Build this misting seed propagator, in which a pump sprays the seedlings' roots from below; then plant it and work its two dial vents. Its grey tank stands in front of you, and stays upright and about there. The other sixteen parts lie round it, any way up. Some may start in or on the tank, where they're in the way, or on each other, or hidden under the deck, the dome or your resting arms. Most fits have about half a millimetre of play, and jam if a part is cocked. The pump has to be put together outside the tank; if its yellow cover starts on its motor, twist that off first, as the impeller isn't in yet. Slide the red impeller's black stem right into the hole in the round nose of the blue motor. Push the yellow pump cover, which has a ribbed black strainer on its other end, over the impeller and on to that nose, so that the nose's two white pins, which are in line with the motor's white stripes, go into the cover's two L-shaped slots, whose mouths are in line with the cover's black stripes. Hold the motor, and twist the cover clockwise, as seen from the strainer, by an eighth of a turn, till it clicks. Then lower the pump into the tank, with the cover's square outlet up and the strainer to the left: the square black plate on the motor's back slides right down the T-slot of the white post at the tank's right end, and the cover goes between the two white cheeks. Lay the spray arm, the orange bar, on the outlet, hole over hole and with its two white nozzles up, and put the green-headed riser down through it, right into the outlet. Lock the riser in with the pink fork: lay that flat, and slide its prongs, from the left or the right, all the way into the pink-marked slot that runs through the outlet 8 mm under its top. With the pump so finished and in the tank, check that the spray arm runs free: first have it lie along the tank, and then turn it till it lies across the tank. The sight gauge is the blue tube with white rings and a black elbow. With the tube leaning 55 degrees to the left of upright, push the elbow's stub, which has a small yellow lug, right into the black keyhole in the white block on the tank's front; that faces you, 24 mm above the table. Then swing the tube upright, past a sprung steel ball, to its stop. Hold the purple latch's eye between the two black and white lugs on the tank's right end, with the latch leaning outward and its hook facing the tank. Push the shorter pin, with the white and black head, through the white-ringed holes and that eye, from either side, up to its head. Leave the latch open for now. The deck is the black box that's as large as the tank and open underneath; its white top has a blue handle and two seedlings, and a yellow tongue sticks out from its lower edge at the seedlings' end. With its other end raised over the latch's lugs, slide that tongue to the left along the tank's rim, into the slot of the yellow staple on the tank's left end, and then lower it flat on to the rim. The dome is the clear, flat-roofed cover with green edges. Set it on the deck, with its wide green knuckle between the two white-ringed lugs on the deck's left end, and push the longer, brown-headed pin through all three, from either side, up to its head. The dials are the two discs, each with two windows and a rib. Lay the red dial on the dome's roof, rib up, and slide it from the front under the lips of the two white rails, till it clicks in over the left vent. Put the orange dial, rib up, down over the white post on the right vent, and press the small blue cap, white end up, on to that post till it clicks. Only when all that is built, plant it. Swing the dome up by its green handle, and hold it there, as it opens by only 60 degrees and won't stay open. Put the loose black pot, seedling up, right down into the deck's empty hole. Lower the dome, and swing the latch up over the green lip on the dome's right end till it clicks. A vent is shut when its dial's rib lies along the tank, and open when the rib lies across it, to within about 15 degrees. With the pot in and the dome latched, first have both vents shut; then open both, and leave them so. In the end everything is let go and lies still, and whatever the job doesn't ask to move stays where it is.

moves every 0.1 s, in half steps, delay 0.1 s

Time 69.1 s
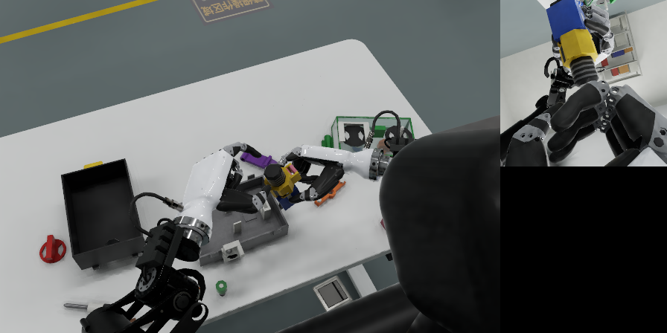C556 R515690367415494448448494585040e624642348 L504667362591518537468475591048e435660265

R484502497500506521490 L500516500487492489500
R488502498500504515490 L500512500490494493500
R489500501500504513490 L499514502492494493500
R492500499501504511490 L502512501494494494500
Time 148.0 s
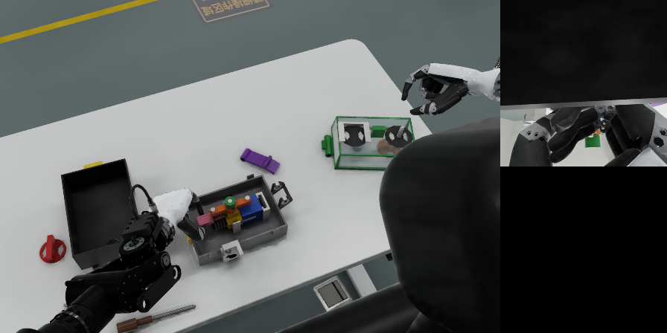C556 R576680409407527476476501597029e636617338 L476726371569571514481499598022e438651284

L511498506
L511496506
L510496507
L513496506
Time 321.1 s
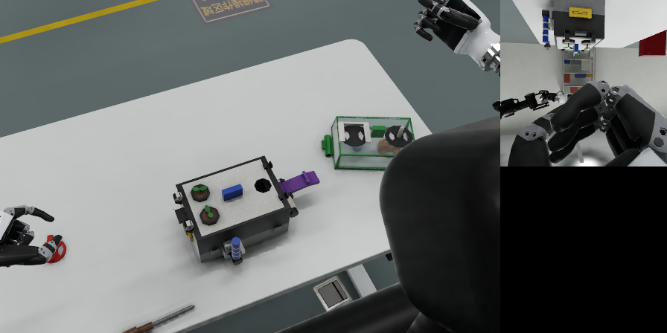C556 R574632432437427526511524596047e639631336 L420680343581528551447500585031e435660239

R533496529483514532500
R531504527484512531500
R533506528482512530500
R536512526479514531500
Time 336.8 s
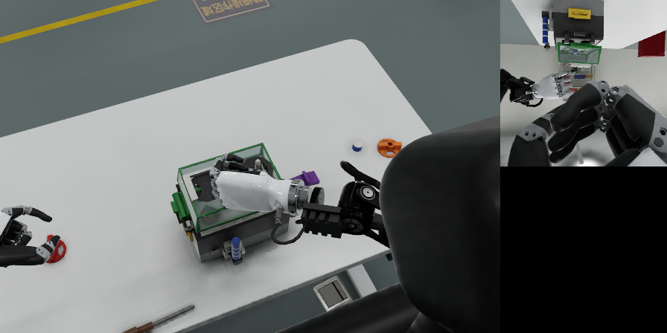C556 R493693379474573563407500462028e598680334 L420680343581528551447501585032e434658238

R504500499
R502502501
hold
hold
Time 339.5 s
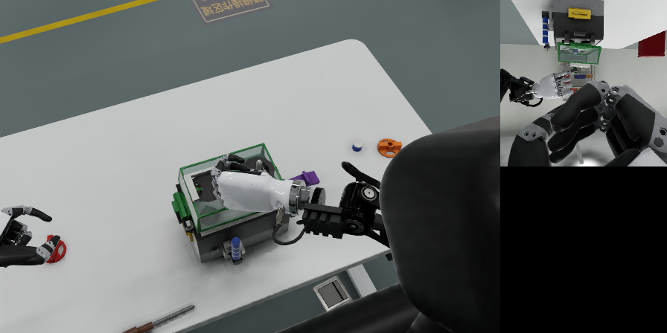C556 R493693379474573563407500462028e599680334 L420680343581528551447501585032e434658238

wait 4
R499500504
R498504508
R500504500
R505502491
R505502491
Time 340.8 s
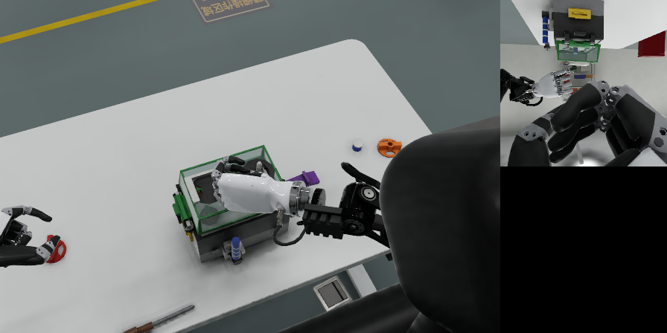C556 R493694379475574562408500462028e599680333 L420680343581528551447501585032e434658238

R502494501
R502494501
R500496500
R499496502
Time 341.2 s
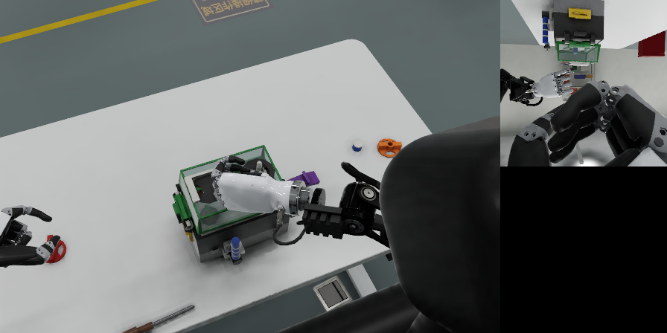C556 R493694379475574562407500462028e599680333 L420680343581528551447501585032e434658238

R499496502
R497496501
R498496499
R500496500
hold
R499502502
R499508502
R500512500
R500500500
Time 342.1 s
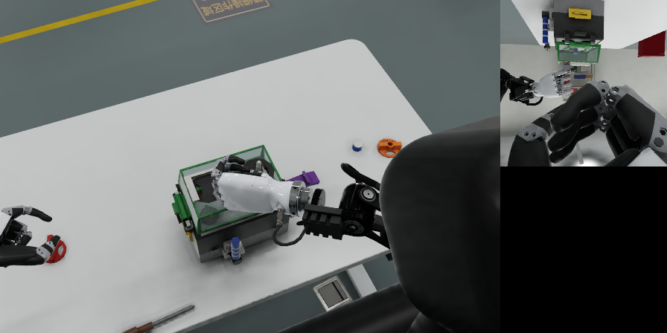C556 R493694379474573563407500462028e599681333 L420680343581528551447501585033e434658238

R500500500
hold
hold
hold
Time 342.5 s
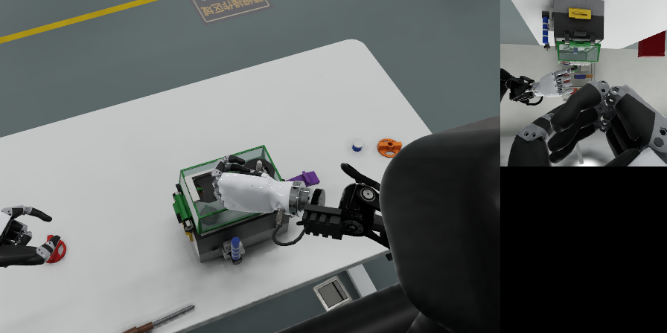C556 R493694379474573563407500462028e599681333 L420680343581528551447501585033e434658238

R497502501
R497502503
R501502498
R504500493
R503500499
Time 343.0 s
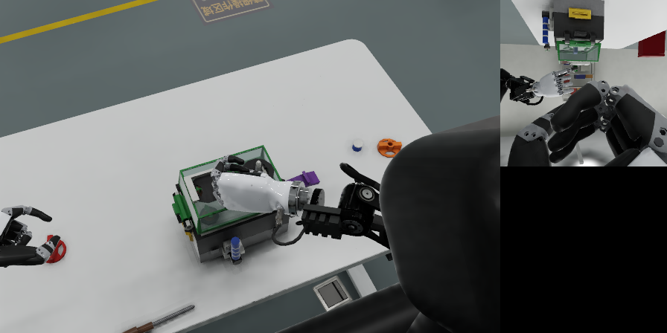C556 R493694379474573563407500462028e599681333 L420680343581528551447501585033e434658238

R498502506
R499504504
R501502498
hold
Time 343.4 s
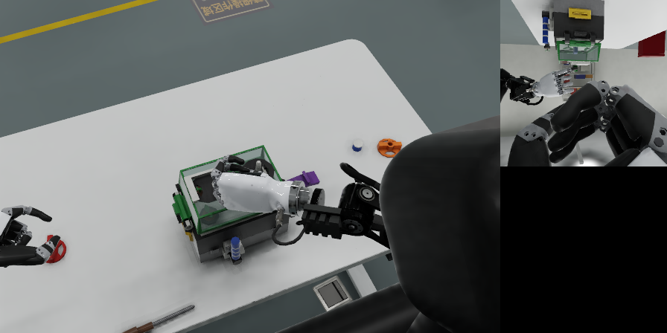C556 R493694379474573563407500462028e599681333 L420680343581528551447501585033e434658238

hold
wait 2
R500504500
R500508500
R500512500
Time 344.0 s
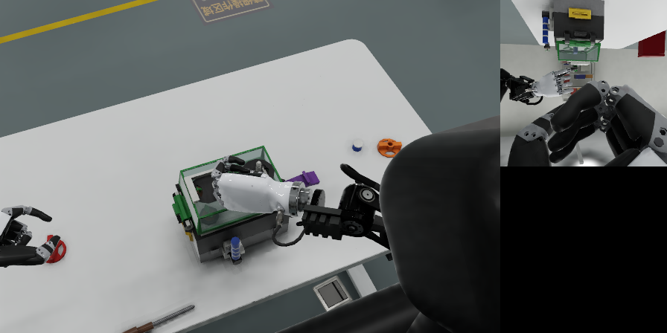C556 R493695379474573563407500462028e599681333 L420680343581528551447501585033e434658238

R499514497
R499512497
R500500500500500500490
R500500500
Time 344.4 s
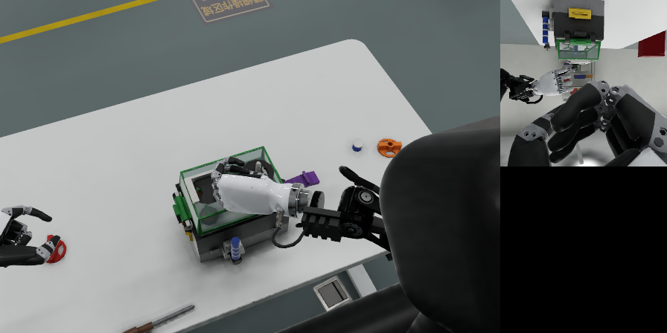C556 R493695379474573563407499462028e599681333 L420680343581528551447501585033e434658238

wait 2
R501500498500500500528
R501498498500500500528
R501498498500500500521
R502504501498500499506
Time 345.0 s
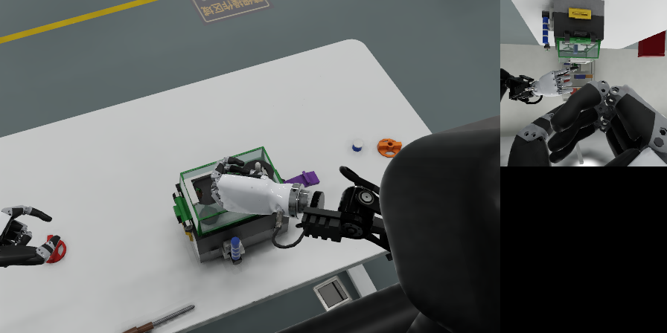C556 R493694379473572564407499462046e599681333 L420680343581528551447501585033e434658238

R502464501
R502426501
R499438502
R501482503
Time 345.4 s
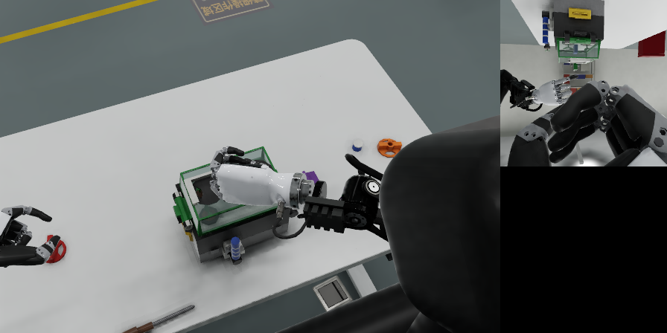C556 R492684379473572563408498462047e598679335 L420680343581528551447501585033e434658238

R504506501
R502506501
R502506501
R502506501
R502506501
R502504501
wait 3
R515496526509508497500 L511524487497502510500
R530490550521514494500 L521548473493502517500
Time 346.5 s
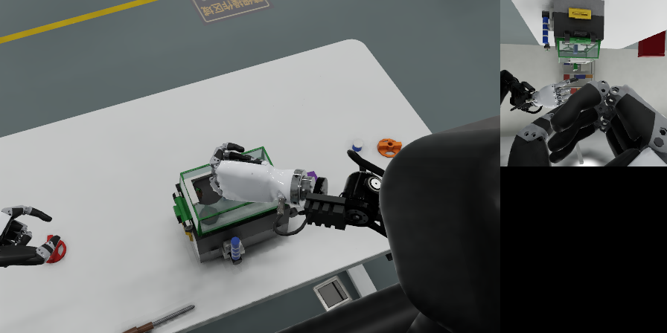C556 R494685381475572565407501464047e598678336 L421681342580531551447499585033e434658237

R535486555523514495500 L525558468490502518500
R535484553521514494500 L526560466488502517509
R539482557523514495500 L528562467488502517509
R534482551521512494500 L525558468490502518506
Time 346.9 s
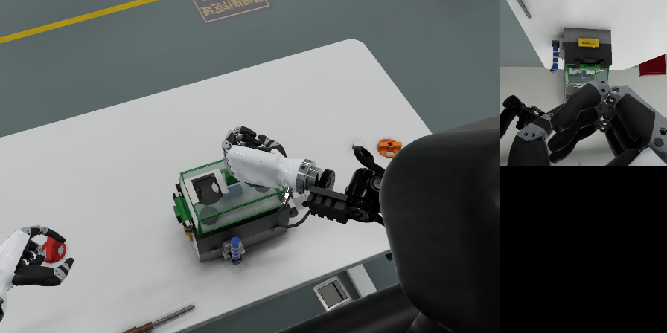C556 R501681392486561578404510475047e601677337 L425693336576545547448498586037e437659231

R537482548521514494500 L525556468490502518500
R539474548523514495500 L528560467490504518500
R538478546521512494500 L527556469491504516500
R538474544523512493500 L527556469491502516500
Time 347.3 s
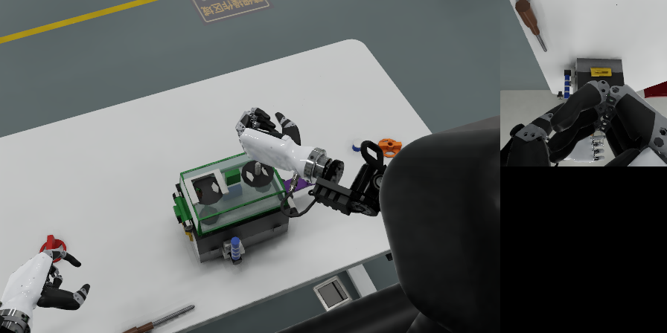C556 R509678402496549587402517486047e604675339 L430704330570558542451497587037e440659226

R541472543525514493500 L528560467489502520500
R536474537521512494500 L527556469490502518500
R537472535521512492500 L525554468491502516500
R539466536524512491500 L528558467490502518500
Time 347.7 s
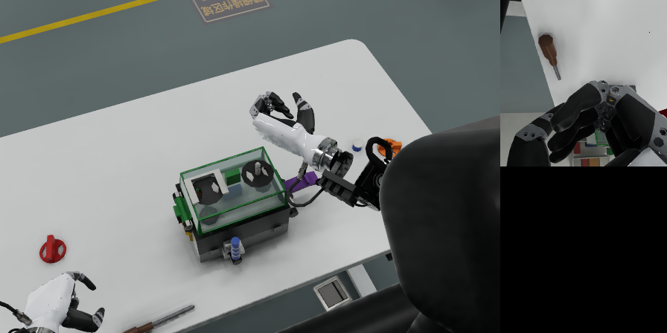C556 R517672410507534594403523499047e607673340 L434715324561571536453496588037e443660222

R536470533521510492500 L527554469491500516500
R537468529523510493500 L526552471491500516500
R539464527524512491500 L527556469490502518500e513506492
R536468524521510492500 L526552473493502517500e513508494
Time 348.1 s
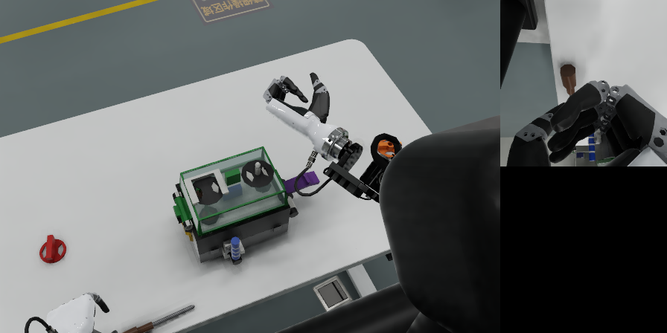C556 R525666416516518597405528511047e610671341 L440727317551581529454496589037e446662219

R538462525524510491500 L513526487497500510500
R544454527529512488500 L505508497
R530466518521510492500 L502500501
R531466514522510490500e508498496
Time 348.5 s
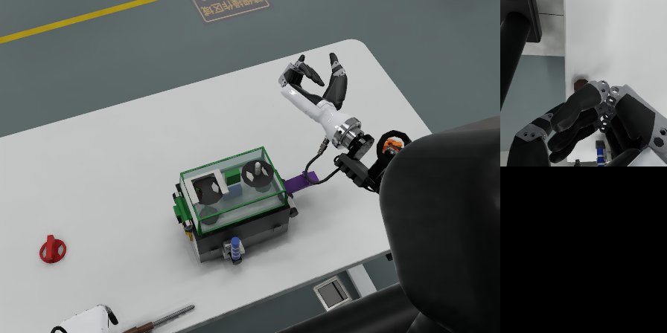C556 R533658421524500597408531523047e613668341 L441730315547583528454496589037e447663219

R537454514530510486500
R530472512518508491500
R527468509520508492500
R534452507530510486500
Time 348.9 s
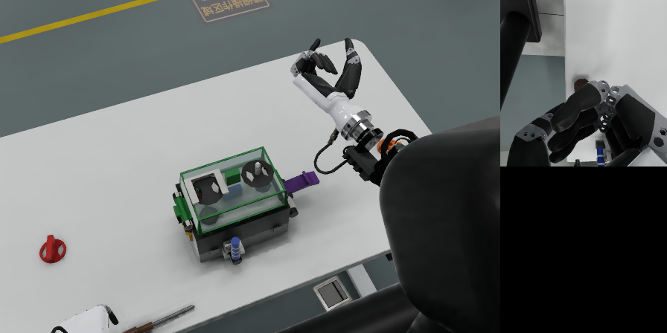C556 R539651423530482594412534534047e615667341 L441730315547583528454496589037e448663219

R540446507533512483500
R537448503533512483500
R532450498533510483500
R529450495533510481500
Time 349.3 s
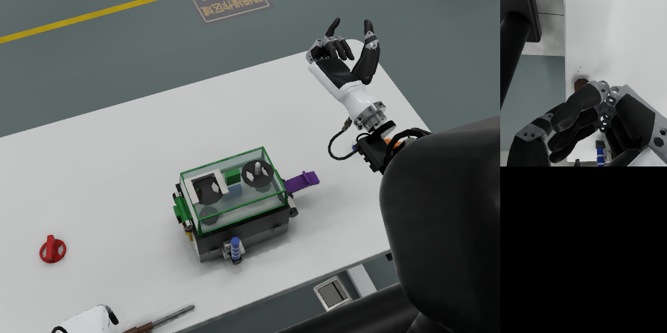C556 R547640423534457584420534549047e618664342 L441730315547583528454496589038e448663219

R524452491534510479500e514494494
R523454488532510479500e514496494
R519462487530508480500
R518462485530508478500
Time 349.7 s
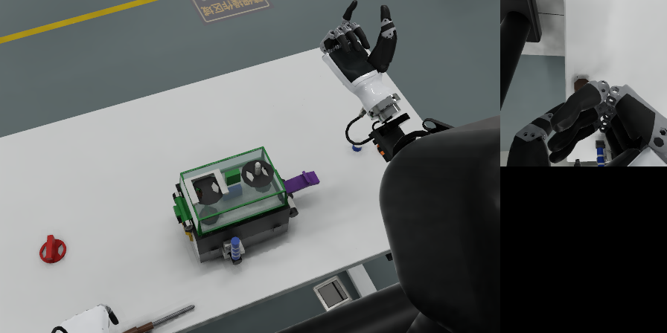C556 R551631421530434569428532562047e622662341 L441730315547583528454496589038e448663219

R512464481530508478500
R509464480530508478500
R505470478531506476500
R504474476531506476500
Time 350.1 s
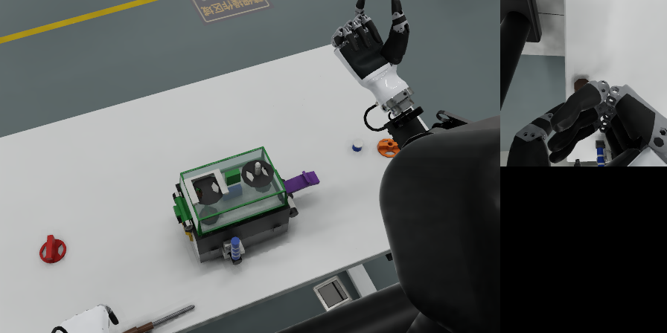C556 R553625417523418553436528571047e624659341 L441730315547583528454496589038e448663219

R500480475529506476500
R497482476529506474500
R495488475529506474500e511496491
R495490475528506473500e511498491
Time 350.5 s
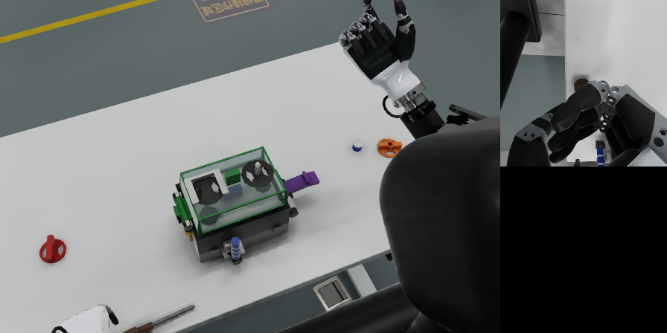C556 R552620411506405530445522580047e628655340 L441730315547583528454496589038e448663219

R493500477526504473500
R490502478526504473500
R490508478526504473500
R490510478526504471500
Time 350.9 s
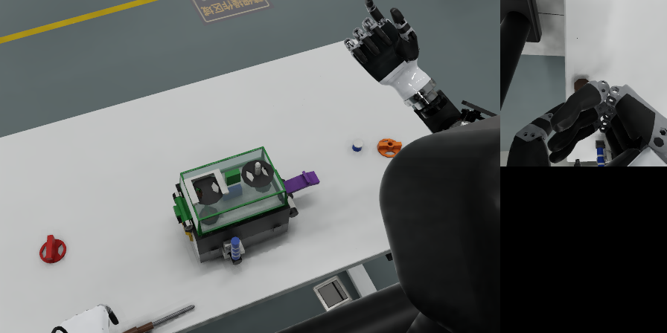C556 R550621406487401511451516585047e630654339 L441730315547583528454496589038e448663219

R490516480524504470500
R489518482524504470500
R490524484522504469500
R492526487522504469500e511494491
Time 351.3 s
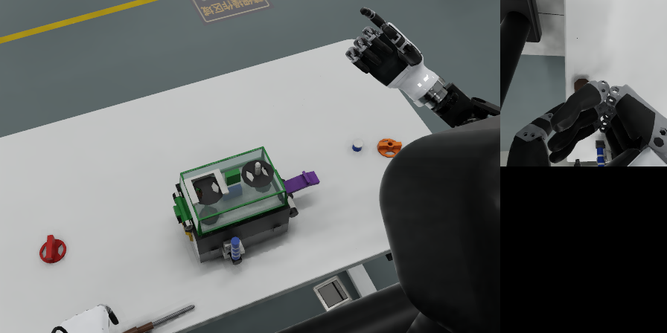C556 R548625401466406495456511589047e633651338 L441730315547583528454496589038e448663219

R493532489523504468500e511496491
R496536492521504467500
R500536494519504468500
R501532496515502473500
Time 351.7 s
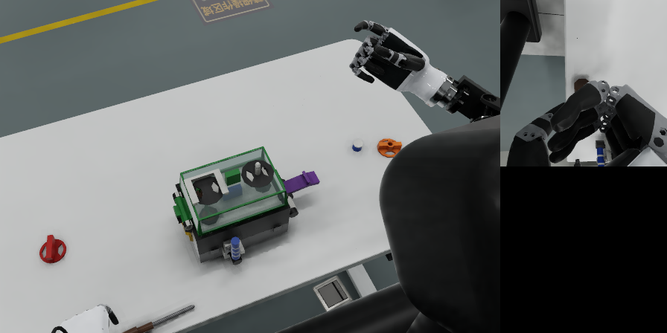C556 R547631399447417483460507591047e635649337 L441730315547583528454496589038e448663219

R500526500513502479500
R500522500509502484500
R503518499506502487500
R502516501506502489500
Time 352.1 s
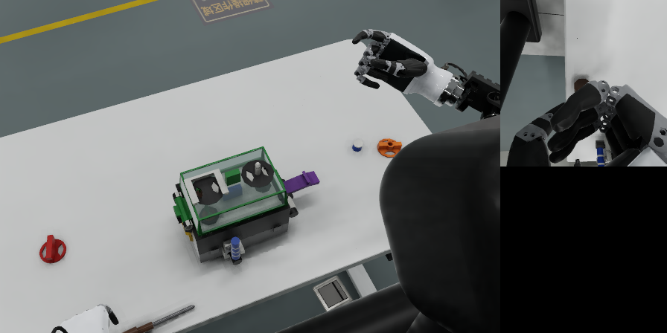C556 R547637399435427477462505592047e636646337 L441730315547583528454496589038e448663219

R500514500505502491500
R502512501505502491500
R502510501505500491500
R500510500504500493500e501506498
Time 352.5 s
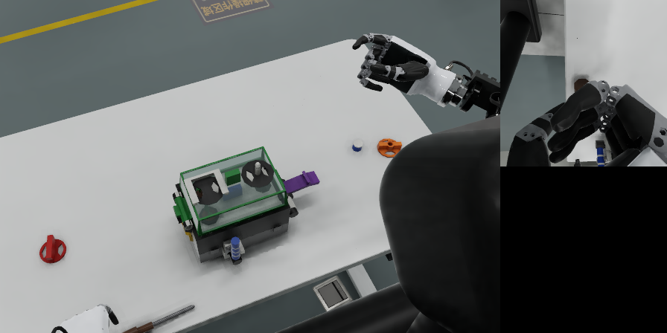C556 R547640399431432476463505593047e637646336 L441730315547583528454496589038e448663219

R500508500504500493500e501508496
R500506500
hold
hold
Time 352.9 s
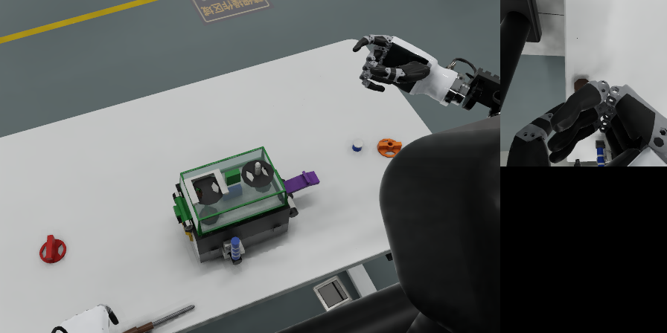C556 R547641399428435475463504593047e637646336 L441730315547583528454496589038e448663219

hold
R502522501507502485500
R508544501514502471500
R518554508517504466500
R522554511515504465500
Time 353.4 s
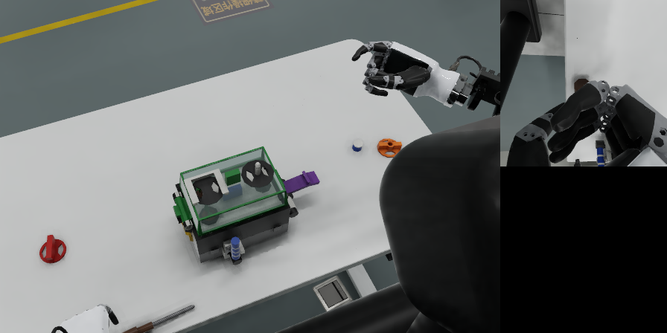C556 R549649399419450471465503594047e638644335 L441730315547583528454496589038e448663219

R527554513515506465500
R531554514516506463500
R537554516514506464500
R541554517514506464500
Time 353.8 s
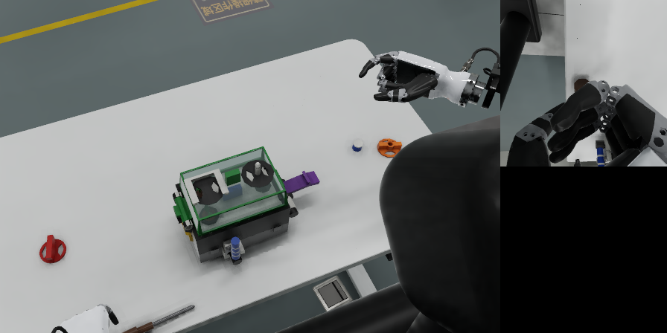C556 R555660401408476469468501595047e640640334 L441730315547583528454496589038e448663219

R546552519514506464500
R548550522512506464500
R531530514507504477500
R531524514506504481500
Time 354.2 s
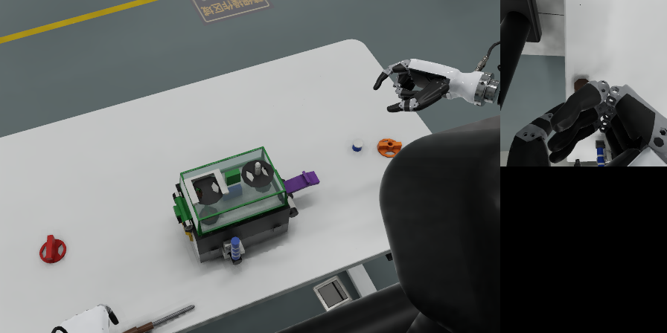C556 R563670405404499472471501596047e641637333 L441730315547583528454496589038e448663219

R537528514507504477500
R539528517507504477500
R520514509504502487500
R518510508503502490500
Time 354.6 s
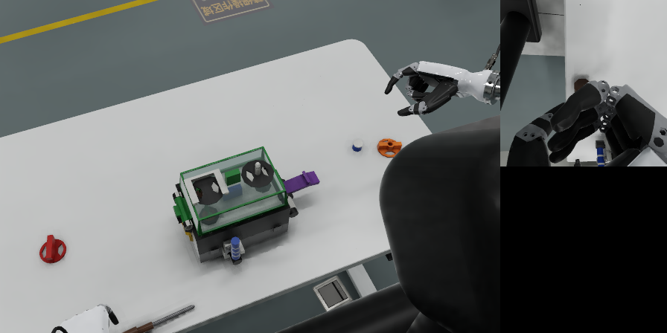C556 R569675407404513474474501596047e642635333 L441730315547583528454496589038e448663219

R521512507504502489500
R521512507504502489500
R517510506503502490500
R515508507502502492500
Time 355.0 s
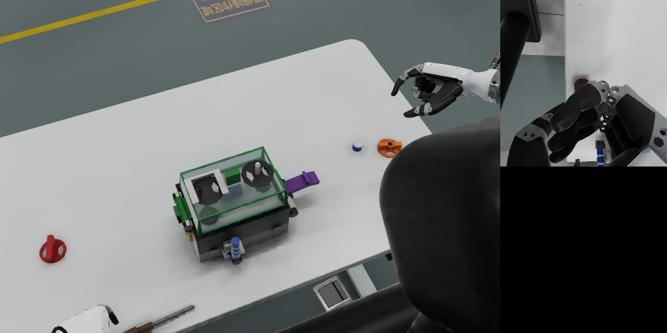C556 R573677408405521475474501597047e642634332 L441730315547583528454496589038e448663219

R513506506502502492500
R511506506502502494500
R510506503504500495500
R510506503
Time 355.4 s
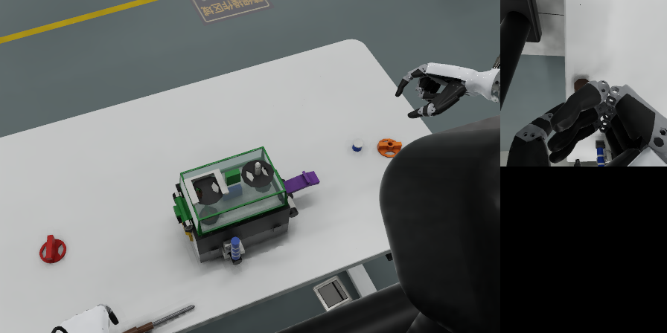C556 R575679409406525476475501597047e642634332 L441730315547583528454496589038e448663219

R509504505501502496500
R507504504
hold
hold
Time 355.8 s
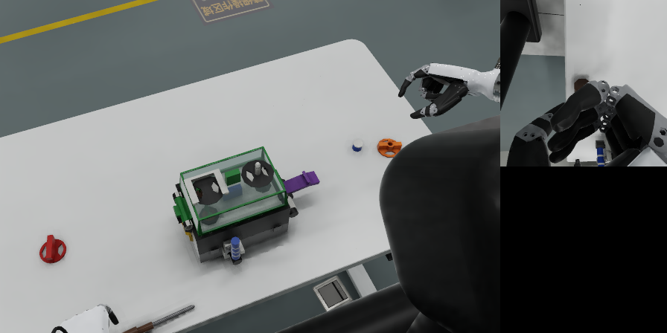C556 R576680409406527477476501597047e642634332 L441730315547583528454496589038e448663219

hold
L500512500
L500522500
L500524500
L499518504
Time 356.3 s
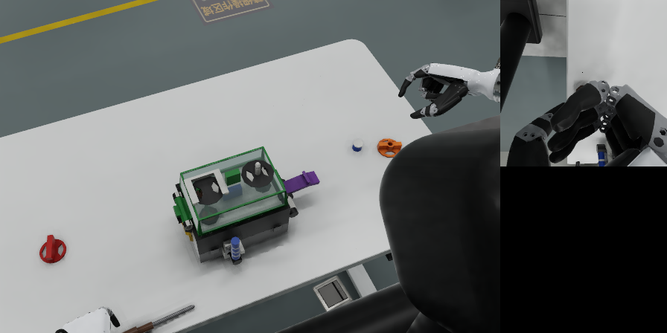C556 R576680409407527477476501597048e642634332 L441734315547583528454496589038e448664219

L499514504
L499506504
L499506502
L499508502
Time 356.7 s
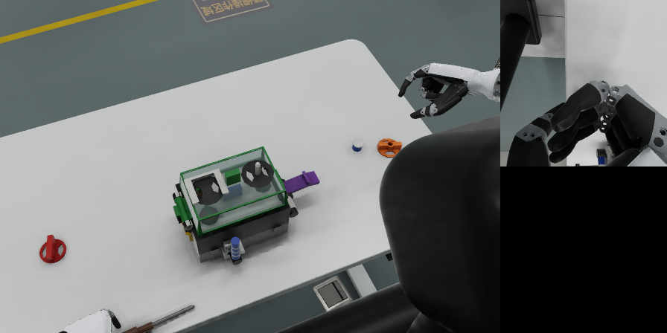C556 R576680409407527477476500597048e642634332 L441736315547583528454496589038e449665220

L499510502
L499508502
L501506503500502500460
L501502504500502500460
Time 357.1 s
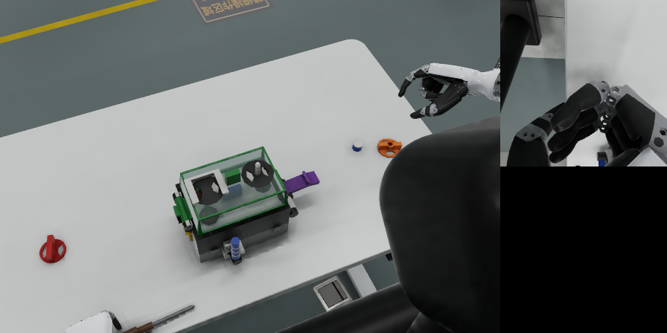C556 R576680409407527477476500597048e642634332 L441738315548583528455496589019e449666220

L501500504500500500485
L499500504500500500485
L499500502500500500485
hold
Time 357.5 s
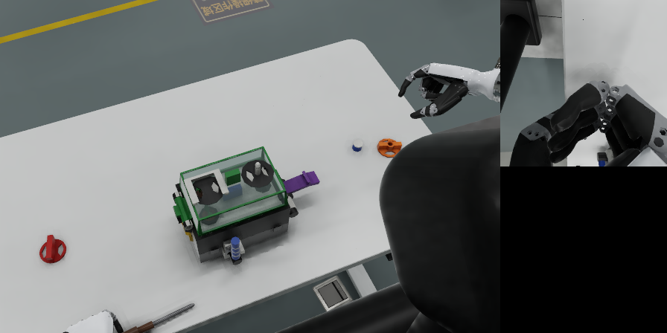C556 R576680409407527477476500597048e642634332 L441738315548583528455496589019e449665220

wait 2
L494458498499496496490
L491418495497492491490
L479434487494486486490
L475474479490480478490
L473490479489476475490
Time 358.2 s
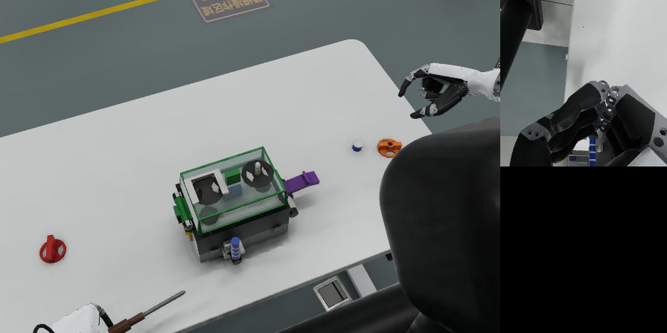C556 R576680409407527477476500597048e642634332 L439727314553579530447503585019e447662218

L473490481489476475490
L482492484489476475490
L487490489489474475490
L506488500492474474490
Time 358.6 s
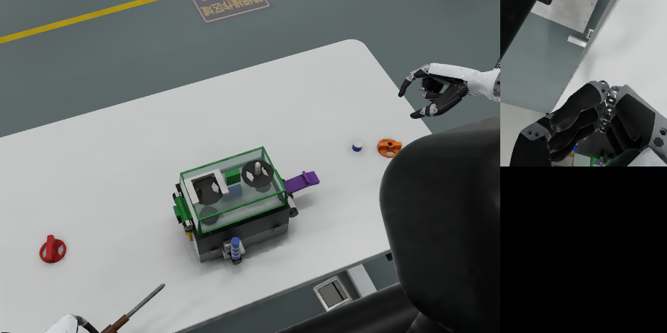C556 R576680409407527477476500597048e642634332 L434724310563569536434523571019e446662219

L519488506492476474490
L530486510492478472490
L529484514492476474490
L531486514492476474490e409400527
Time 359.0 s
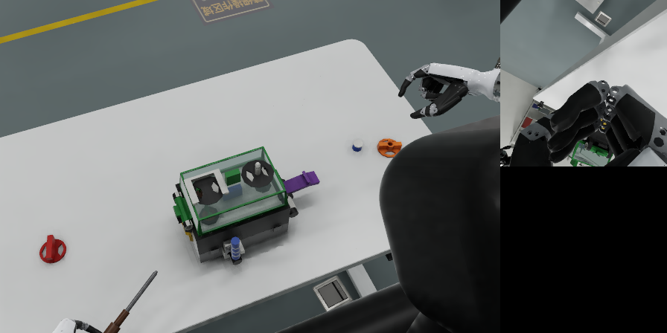C556 R576680409407527477476500597048e642634332 L443723312570556544430544556019e443660222

L504480506488476484490
L499474510492476487490
L508474515493478483490
L514476515492478479490
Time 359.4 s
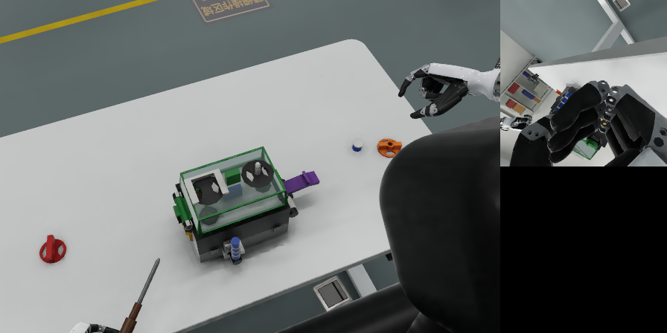C556 R576680409407527477476500597048e642634332 L447721312570548552430560539019e431645228

L515478518492476479490
L518480516494476479490
L520478517494476479490
L525482512491476476490e488478525
